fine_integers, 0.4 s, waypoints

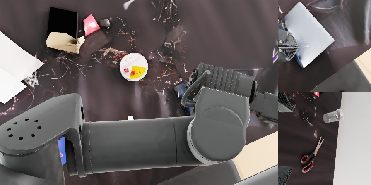R 369 -318 216, 76 25 -59, 30 -95 -2, 108. L 253 -114 34, 0 0 -100, -85 53 0, 6. Camera 162 52 850, 20 -6 -98, -30 -95 0
36853,-31832,21558,-26449,-3947,-13278,10800,25310,-11423,3442,15258,-27459,54,556

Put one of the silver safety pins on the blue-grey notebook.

36853,-31833,21559,-26449,-3946,-13278,10800,25310,-11423,2442,15347,-27381,16,360
